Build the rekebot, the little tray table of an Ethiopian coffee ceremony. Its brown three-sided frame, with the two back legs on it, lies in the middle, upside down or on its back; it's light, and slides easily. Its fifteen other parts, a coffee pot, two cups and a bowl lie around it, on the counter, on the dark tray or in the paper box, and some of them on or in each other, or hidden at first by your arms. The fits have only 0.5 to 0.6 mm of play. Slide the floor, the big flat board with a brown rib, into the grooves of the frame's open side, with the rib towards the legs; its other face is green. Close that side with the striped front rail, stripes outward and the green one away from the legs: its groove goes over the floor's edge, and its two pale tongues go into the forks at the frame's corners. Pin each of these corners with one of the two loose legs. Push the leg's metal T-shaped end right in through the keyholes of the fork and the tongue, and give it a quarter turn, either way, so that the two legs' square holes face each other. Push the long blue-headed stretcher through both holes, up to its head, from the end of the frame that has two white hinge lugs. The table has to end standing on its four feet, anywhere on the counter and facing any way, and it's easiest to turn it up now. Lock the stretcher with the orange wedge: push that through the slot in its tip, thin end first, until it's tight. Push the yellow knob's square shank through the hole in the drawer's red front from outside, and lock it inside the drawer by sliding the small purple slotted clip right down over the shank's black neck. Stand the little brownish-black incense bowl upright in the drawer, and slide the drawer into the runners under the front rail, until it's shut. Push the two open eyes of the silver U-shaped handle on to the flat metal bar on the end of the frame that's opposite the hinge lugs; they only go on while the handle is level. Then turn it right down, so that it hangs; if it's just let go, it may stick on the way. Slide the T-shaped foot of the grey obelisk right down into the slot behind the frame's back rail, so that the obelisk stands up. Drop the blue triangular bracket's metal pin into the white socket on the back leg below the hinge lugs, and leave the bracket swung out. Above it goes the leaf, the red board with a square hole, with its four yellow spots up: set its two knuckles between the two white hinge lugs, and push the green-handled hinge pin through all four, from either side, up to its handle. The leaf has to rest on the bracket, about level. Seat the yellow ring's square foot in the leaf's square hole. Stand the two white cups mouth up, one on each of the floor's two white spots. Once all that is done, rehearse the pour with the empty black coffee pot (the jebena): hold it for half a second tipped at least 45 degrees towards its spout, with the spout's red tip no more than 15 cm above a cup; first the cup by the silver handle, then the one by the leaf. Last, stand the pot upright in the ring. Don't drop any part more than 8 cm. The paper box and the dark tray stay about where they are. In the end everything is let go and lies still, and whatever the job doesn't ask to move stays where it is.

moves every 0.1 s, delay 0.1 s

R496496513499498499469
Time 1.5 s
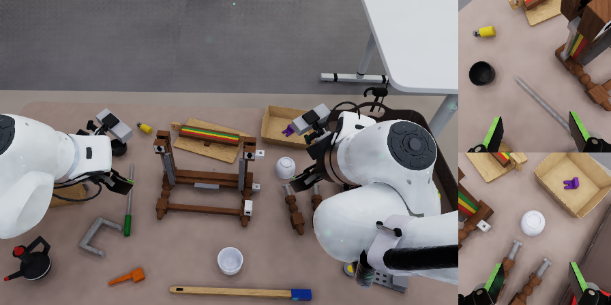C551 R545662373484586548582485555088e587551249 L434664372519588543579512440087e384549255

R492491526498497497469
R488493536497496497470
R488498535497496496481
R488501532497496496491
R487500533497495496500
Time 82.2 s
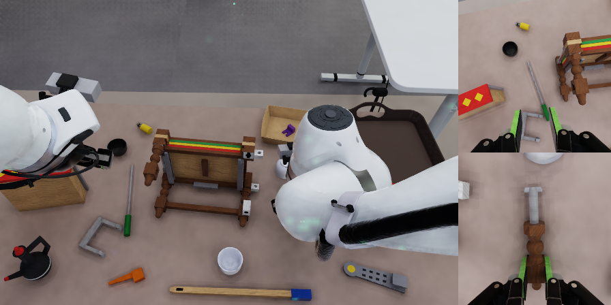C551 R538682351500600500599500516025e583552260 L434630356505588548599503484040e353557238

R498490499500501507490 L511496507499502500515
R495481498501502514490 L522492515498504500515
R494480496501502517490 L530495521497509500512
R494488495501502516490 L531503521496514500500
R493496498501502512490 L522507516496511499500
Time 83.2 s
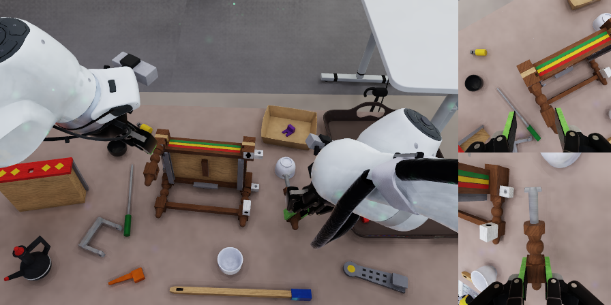C551 R533672350454589505589546508025e591551250 L455632369523591534585499447055e364551257

R489490497500502520490 L517506512498518496500
R490488497500502520490 L516505511499519496500
R489487496500502520490 L516504510499519495500
R488487495500502520490 L515504510500518494500
R488487496500502520490 L513505509500518494500
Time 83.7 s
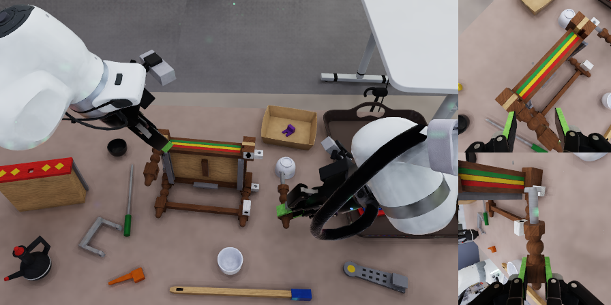C551 R527666348426567507567574504025e595552250 L464635373539590521561492421055e367551267

R486485496500502520490 L513504509501518494500
R486485496499502520490 L513503509502518494500
R485484496499502520490 L511502508503518493500
R484483496499502520490 L511503507503518492500
R482481494499501519490 L511503506503517492500
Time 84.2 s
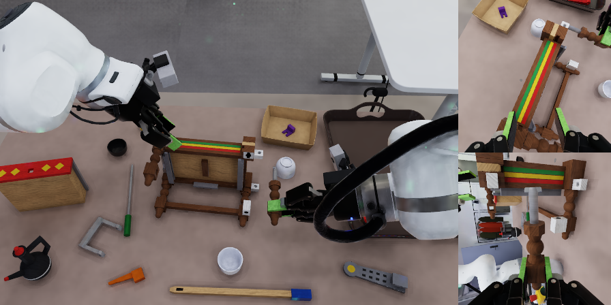C551 R519657346407535510536593502025e597552253 L470637377553584509530491405055e368553277

R480481494499501519490 L511502506503517492500
R479483495499501516490 L509502505503514492500
R481488495500501512490 L507502505503510493500
R484490496500500509490 L505502503503508495500
R488492498499500507490 L506501503502506497500
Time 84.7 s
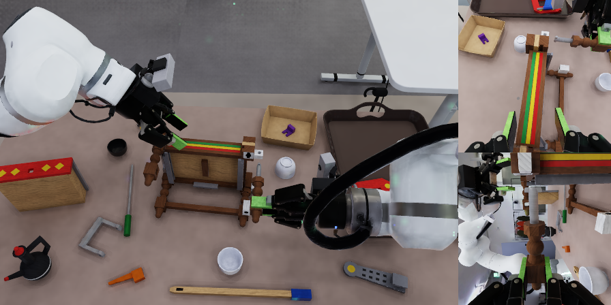C551 R509647342401506511506600500025e594552258 L475639379565576498503495400055e364558287

R493497499499500504490 L503500503501504498500
R494498503500501502490 L503501502501504497500
R496498506 L504503501502504497500
R495499507500500502490 L506504502502504497500
R495500507 L506503503502504498500
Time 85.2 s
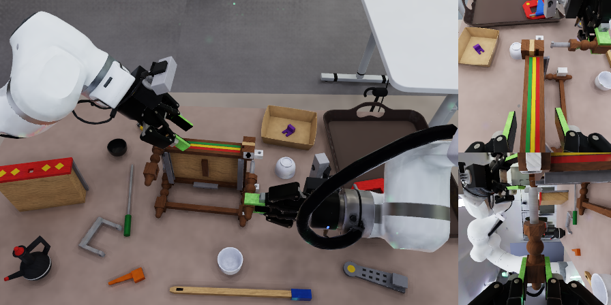C551 R506646343401502511502600500025e592552260 L477640380568573495496497400055e361561292

R495500507 L506502502502504497500
R495498507500500501490 L505502502502504497500
R496498505 L503502502501503498500
R498501503 L501501502
hold
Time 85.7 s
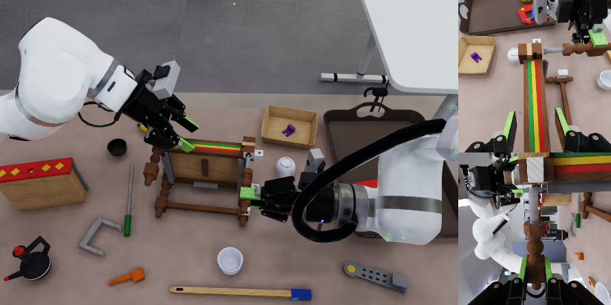C551 R504646346401500510500600499025e590553264 L479642380570571492490500401055e360564296

hold
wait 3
L505505499
L509509498
L511511498
L508508499501500499500
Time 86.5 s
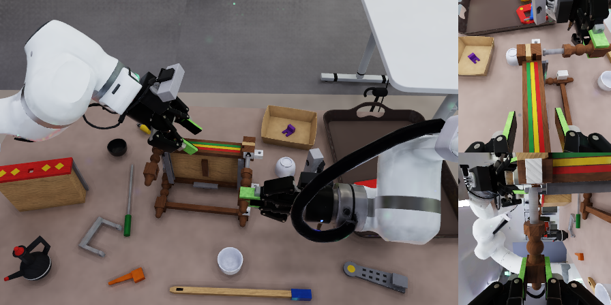C551 R504646346401500511500600499025e589553264 L481644379570571492489500401055e361564298

L505506500
L506506501
L507506501
L507505500
L505505500
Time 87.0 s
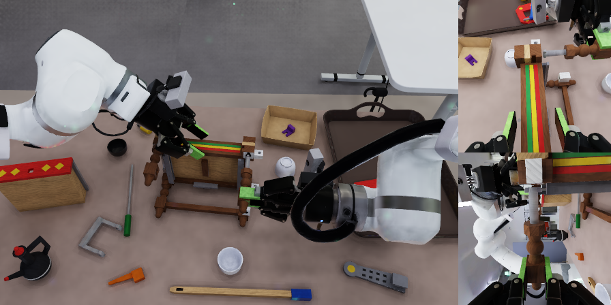C551 R504646346401500511500600499025e589553264 L485647379571570492489500401055e362566300

L503504501
L502502501500500500460
L501500501500500500460
L501500501500500500460
L501501500500500500460
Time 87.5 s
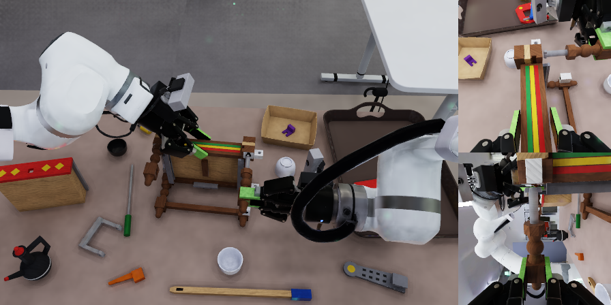C551 R504646346401500511500600499025e589553264 L485648379571570492488500401039e362566301

L501501500500500500463
L501501500500500500463
L501501500500500500463
R500500500501501500490
R500500500501502499490
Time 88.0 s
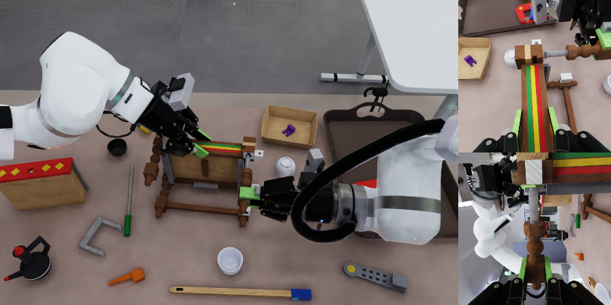C551 R504646346401500511500600500025e589553264 L486648379571570492488500401036e362566301

R500500502
R500499504
R501500507
R501502507
R501500504
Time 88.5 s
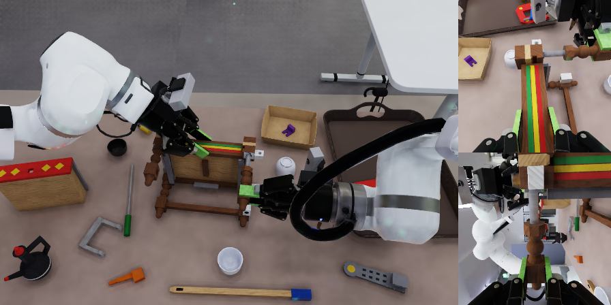C551 R504646348401501512501600500025e589553264 L486648379571570492488500401036e363566301

hold
hold
hold
R501500506
R502500512
R502500510
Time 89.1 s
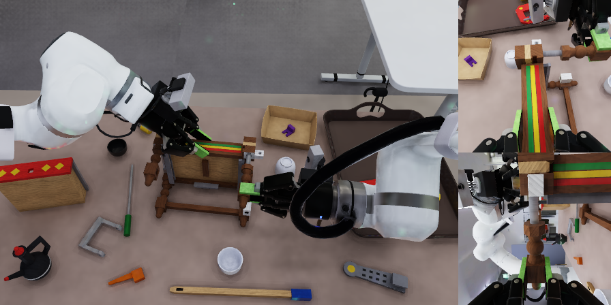C551 R504646349401501512501600500025e589553265 L486648379571570492488500401036e363566301

R501501508
R501501507
R501501510
R501500507500499500490
R501500505
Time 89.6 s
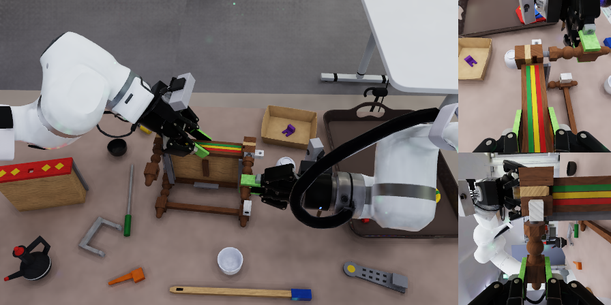C551 R505646354401501512501600500025e586554268 L486648379571570492488501401036e363566301

R501500506
R501501508
R501501507
R501501504
hold
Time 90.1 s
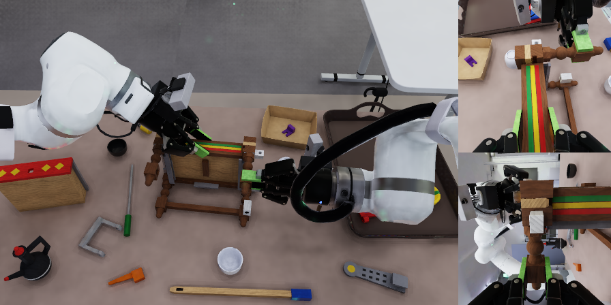C551 R505646356401500511501600500025e586554270 L486648379571570492489501401036e363566301

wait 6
R500501500500500492490
R501501500499499485490
R500501500498500479490
R500501499498500480490 L499501498
R500501499498500481490 L499501498
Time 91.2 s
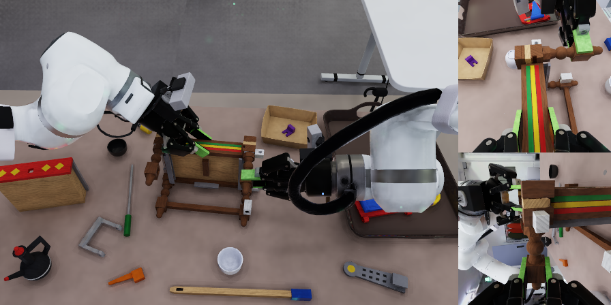C551 R506646357403522510522598498025e590552262 L486648379571570493489501401036e363566301

R500501499498500481490 L499501498
R500501499499500480490 L499501498
R500501499499500480490 L499501498
R500501499498500480490 L499501498
R501501499498500481490 L499501498
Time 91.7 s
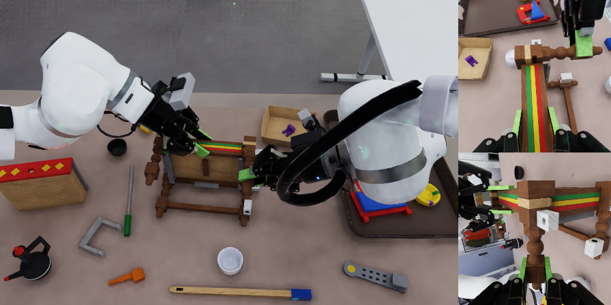C551 R506647357417554509554584494025e593552254 L486648379571570493489501401036e363566301

R501501499499500480490 L499501498
R501501499499500480490
R501501499499500480490
R501501500498500481490
R501500500498500481490
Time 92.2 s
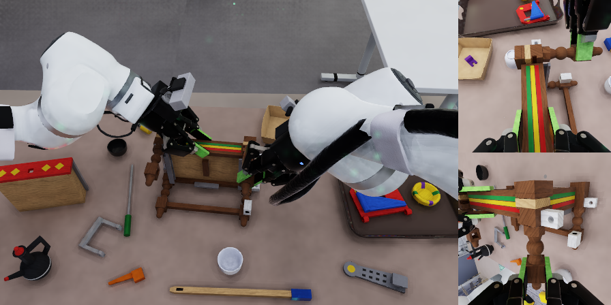C551 R506648357441580506580560491025e590551252 L486648379571570492489500401036e363566301

R502501500498499480490
R502501500499500480490
R501501500499500480490
R501501500499500480490
R501500500498500480490
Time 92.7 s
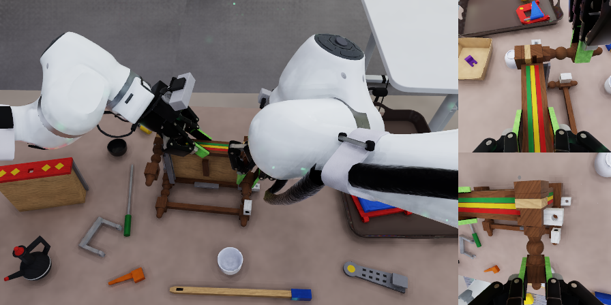C551 R507648356476597502596525489025e584552257 L486648379571570492489501401036e363566301

R501500500498500480490
R501500500498500480490
R501500500499499489490
R500500500500499497490
hold
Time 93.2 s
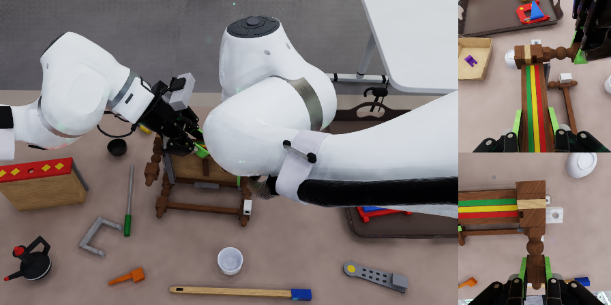C551 R508648356500600498599500488025e578553264 L486648379571570492489501401036e363566301

hold
hold
hold
R500500500501499500516 L499501499500500500516
R500500500500500500516 L499500499500500500516
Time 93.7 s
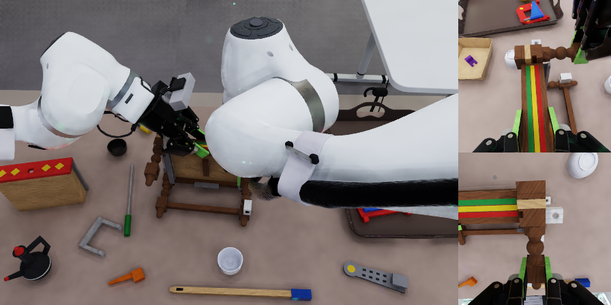C551 R508648356500600499599500489025e578553263 L486648379571570492489501401036e363566301

R500500500500500500516 L499501499500500500516
R501500498499500500509 L499498501500500500511
R501499498 L500495503
R500499498 L500497501
hold
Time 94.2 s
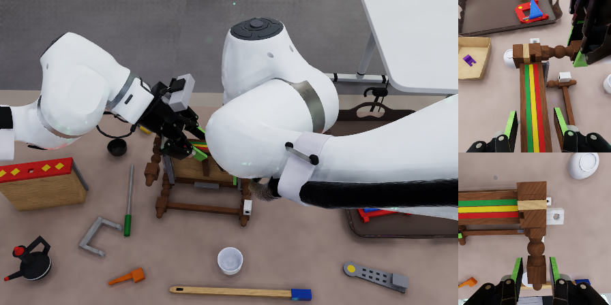C551 R508648357499600499599501489040e578553263 L486648379570570492488500401052e362566301

hold
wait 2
R500494500 L495494501
R500488500 L490489501
R500482500 L483484501
R501481500 L482483501
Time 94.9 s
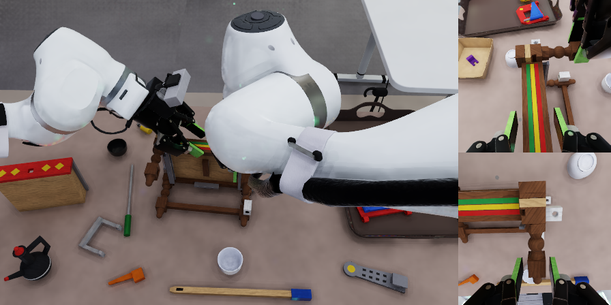C551 R508645356499600499599501489040e579553262 L483645380571570492488500401052e361565299

R504483494500494500500 L479480499498497503500
R508484488500488500500 L476477497495494505500
R507489489500491500500 L482483496496496505500
R508498487500489500500 L482486495495494505500
R509506485500483500500 L478487494492490507500
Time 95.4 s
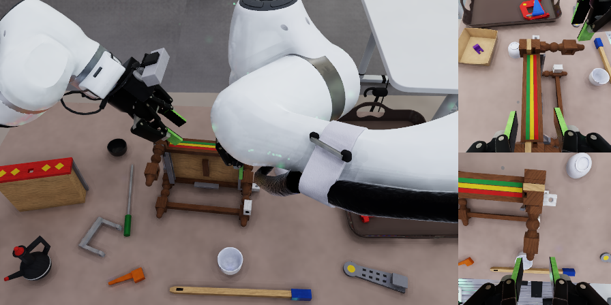C551 R510637352500600499600501503040e582552256 L472635379567574493496494400052e359560289

R512508481501481500500 L471483492491488510500
R513507481501482501500 L472483492491489510500
R512512481500482500500 L474485493492488509500
R512515482500482500500 L472488493493488510500
R511515482501481500500 L475499493494489509500
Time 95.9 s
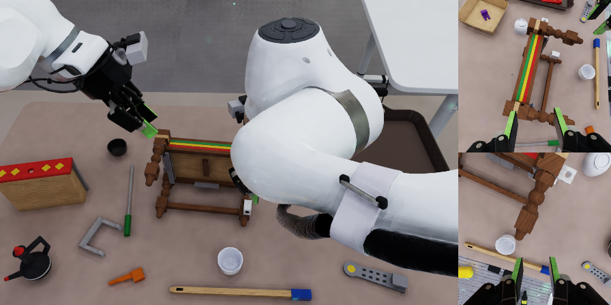C551 R516641342500600499593500537040e588551248 L458628376555583494520480404052e360555278

R512514482501481501500 L479510494494490508500
R513516482501482501500 L489510497497494504500
R512517482500482500500 L498503499
R511517482500482500500 L502498501
R511517482501482500500
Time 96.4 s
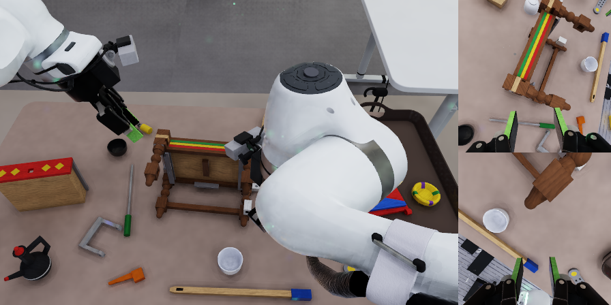C551 R522650332501600499574500567040e594552240 L451630374548588495532476408052e360554274

R512517482501481501500
R513518481501481501500
R512517483500482500500
R512517483500482500500
R511517482501482500500
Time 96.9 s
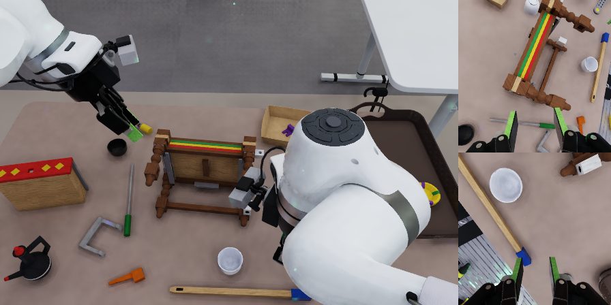C551 R528659322501600499546500589040e601554234 L451630375548588495533477408052e360554274

R512517482501482501500
R511516483501483500500
R509514487500485500500
R507511490500488500500
R505510493500492501500
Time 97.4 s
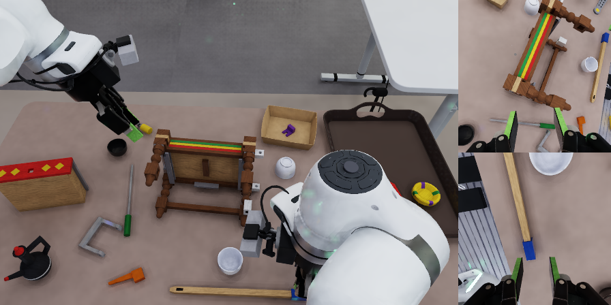C551 R533667313501600500516500599040e608556230 L451630375548587495532477408052e360554274

R504509496501495500500
R502509497501497500500
R501507497501497500500
R501506498500497500500
R502506498500497500500
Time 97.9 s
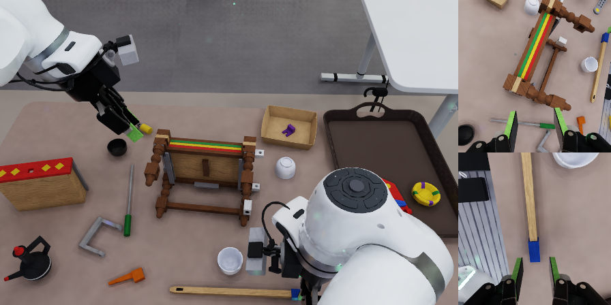C551 R535671310501600500508500600040e610557230 L451630375548587495532477408052e360554274

R502506498500497500500
R501506499
R500502500
hold
hold
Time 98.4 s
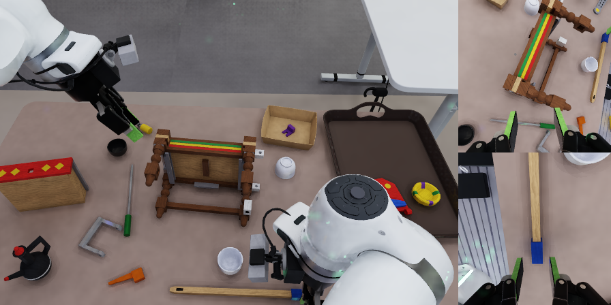C551 R536673309501600500505500600040e610557230 L451630375548587495532477408052e360554274

hold
R500508501
R500515501
R500518501
R500511502
R500507501
R501507501
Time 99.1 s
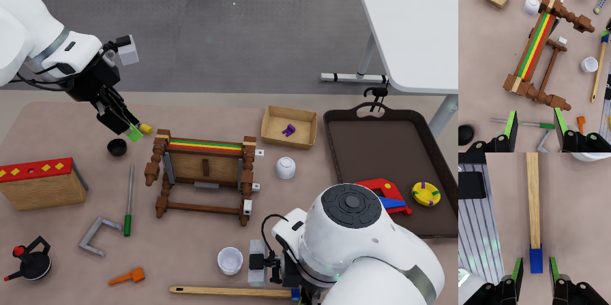C551 R536679310501600500505500600040e607555233 L451630375548587495532477408052e360554274

R500509501
R500508501
R500508501
R500507501
R500504501500499501460
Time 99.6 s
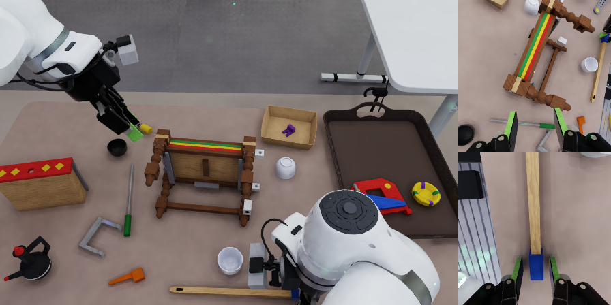C551 R536683310501600500505500600040e605554235 L451630375548587495532477408052e360554274

R500501501500499501460
R501500500500500500462
R500501499500500500472
R500501500500500500481
R500501500500500500481
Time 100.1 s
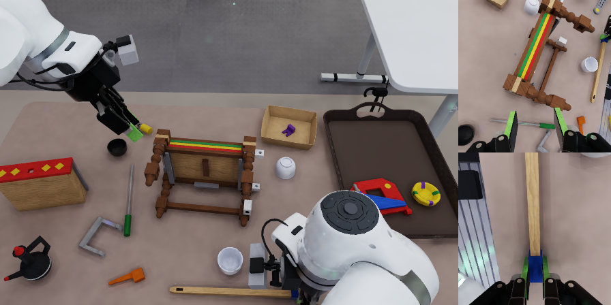C551 R536683310501600500504500600019e605554236 L451630375548587495532477408052e361554273

R500501500500500500481 Le513495494
Le526491489
Le536489485
Le536491486
Le535493486
L500504499
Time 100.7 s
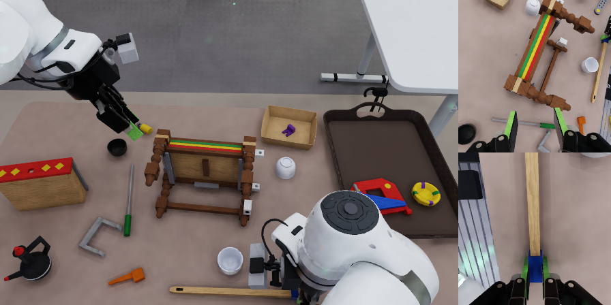C551 R536683310501600500504500600019e605554236 L451628375548588496533478408052e371551269

L505508499
L506507499
L502504501
L499503501
L498502501
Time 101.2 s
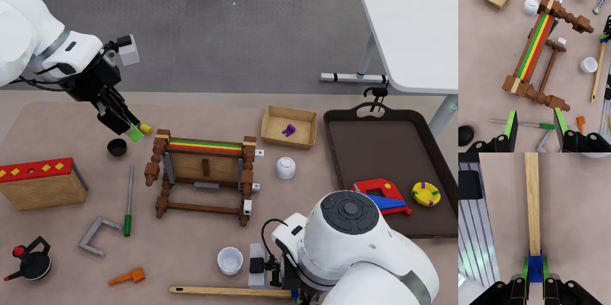C551 R536683310501600500504500600019e605554236 L452629374548587495532477408052e375550267

L497500502
L498500501
hold
hold
R506488504 L512495498502504503489
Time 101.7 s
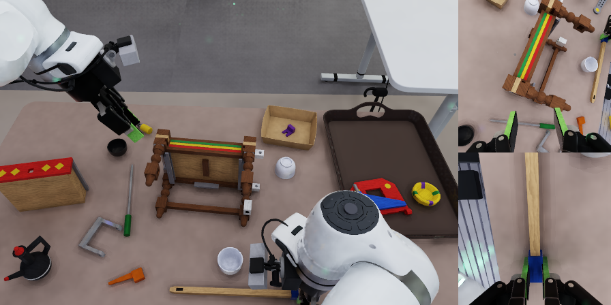C551 R536683310501600500504500600019e606555234 L452630375548588495532477408052e378550267

R511474509 L526489496504507506489
R519466515501501500490 L536493495505508509491
R522470517 L533501496505508509500
R523477517500501500490 L530505496504508509500
R513485511 L517501499503504505500
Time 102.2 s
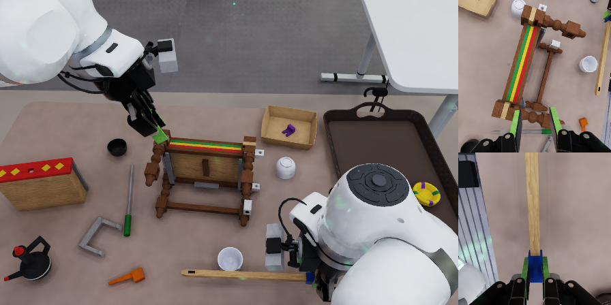C551 R544672316501600501505499600019e611557228 L466628372537593495521487403041e384550269

R513481510 L519501499502504505500
R516479513 L522502497503507506500
R523471519500501500490 L535503495504509509500
R515480511 L523503498503505506500
R513482509 L515502499502504505500
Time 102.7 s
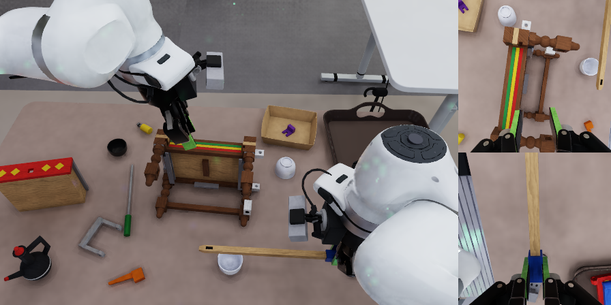C551 R553662323500600500506500600019e613559224 L482630369525597497509495401041e395552272

R516478512500501500490 L516501498502506505500
R523470517 L529502496502507508500
R515480510 L520503499502504505500
R514484510 L504499502503514502500
R518480514500501500490 L493497501505526499500
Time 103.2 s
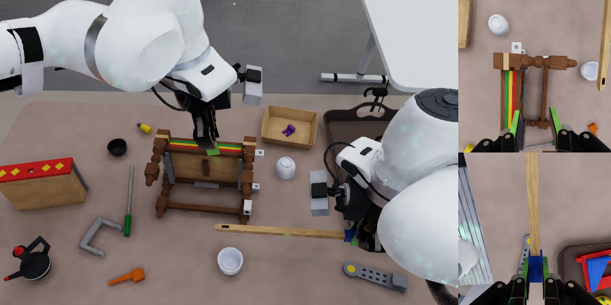C551 R559654328500600500507500600019e613560223 L490631368517598498497498400041e403554275

R524472519 L496499500506530499500
R515481511 L500501499504519500500
R515488511 L500500500504519500500
R521488516500501500490 L499499501505528500500
R529482523 L499500501505531499500
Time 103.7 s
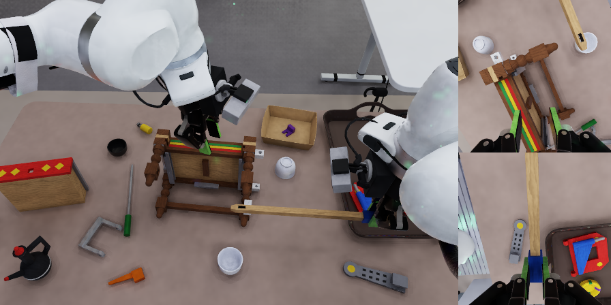C551 R568646335500600501508499600019e612559224 L489631368517598498451507413041e402553275

R518487513 L500500501503517499500
R515499513499501499490 L500499501504521499500
R520507518 L500499500507534500500
R523506521 L499500501506529500500
R508507516500501501490 L499500502506533500500
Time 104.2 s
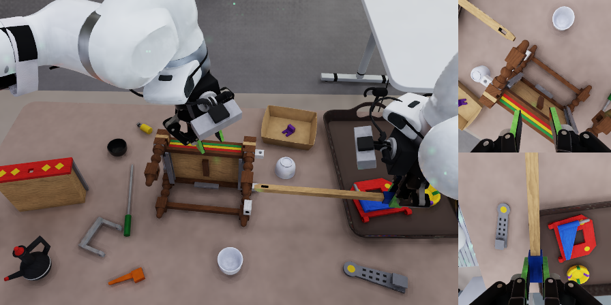C551 R580645344500600500510500599019e610557228 L489630367518598498415514449041e402554275

R494509512 L500500501508544499500
R494507508 L514501499505530503500
R499501504 L528503496503513507500
R501494500 L527503497502506507500
R501495498 L521503499502505505500
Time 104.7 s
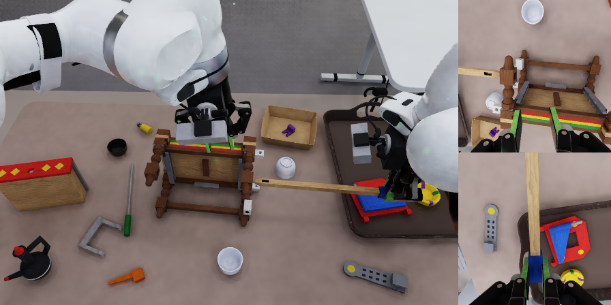C551 R579648349500600500511500599019e608555234 L496632366512599498401512498041e408556277

R501497499 L513501501501505505500
R501497499 L519501498501505506500
R501497499 L519503498501504505500
L508500501501502502500
L503500500501501501500
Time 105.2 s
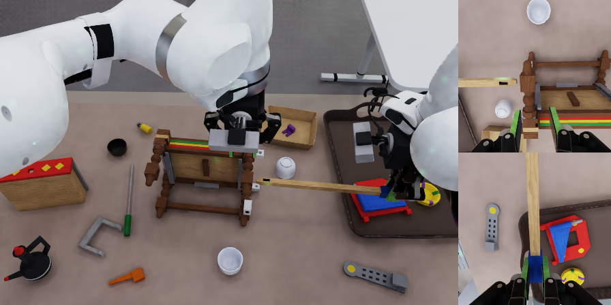C551 R580648348500600500511500599019e608555233 L505634365504600499400504507041e418561280

L503504500501502502500
L505507500
L505505501501501502500
L504503500
L505503499501501502500
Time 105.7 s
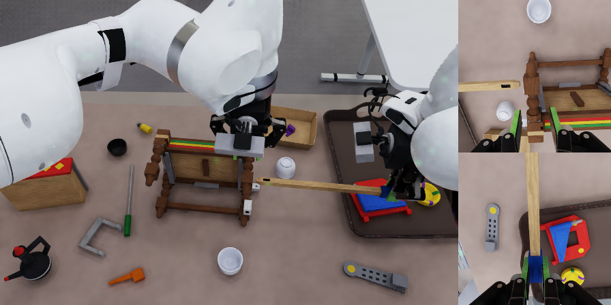C551 R580647348500600500511500599019e608555233 L507636364502600500400502509041e420562281

L505504500
L503502501
hold
L499498501
L499498501
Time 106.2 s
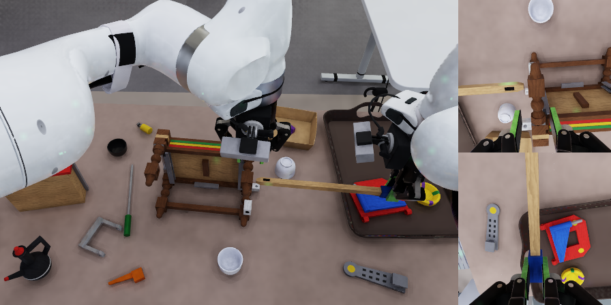C551 R580647348500600500511500599019e608555233 L509638364500600500401500510041e422563281

L499498501
L499499500
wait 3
L498508500
L498514501501501500500
L499516501502501500500
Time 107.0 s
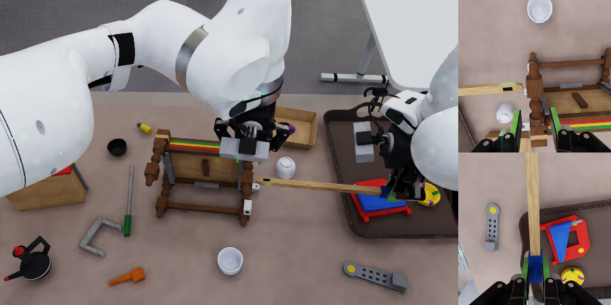C551 R580647348500600500511500599019e608555233 L508639364500600501401500510041e422563281

L500510500
L499506500
L499506502
L500508501
L501508501
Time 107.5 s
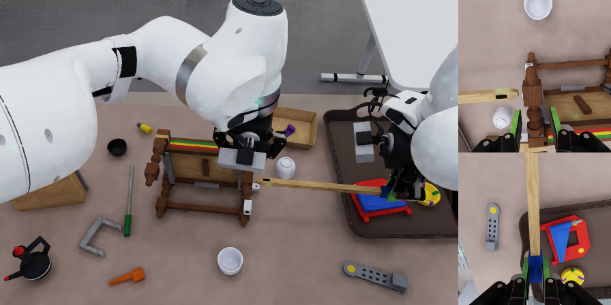C551 R580647348500600500511500599019e608555233 L508644364500600502401499511041e422563281

L502508501
L502506501
L501503500501500500460
L501501500501500500460
L501500500500500500461
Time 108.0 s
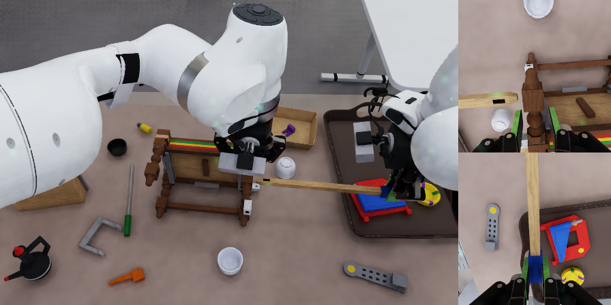C551 R580647348500600500511500599019e608555233 L508647364499600503401499511033e422563281

L500500501500500499471
L500500501500500500478
L500501501500500500478
L500500501500500500478
hold
R497501501
R494501501501500500490
R491501502
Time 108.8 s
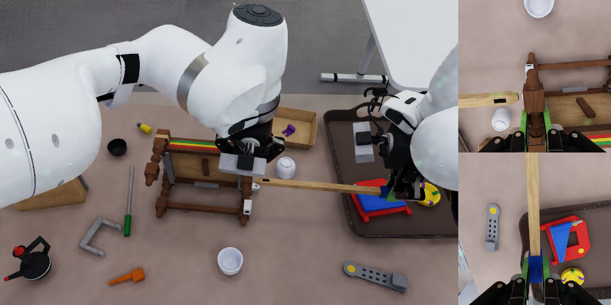C551 R579647348500600500511500599019e608555233 L508647364499600503401499511021e422563280

R489501502
R489500502
R488501502
R493501502
R494501501
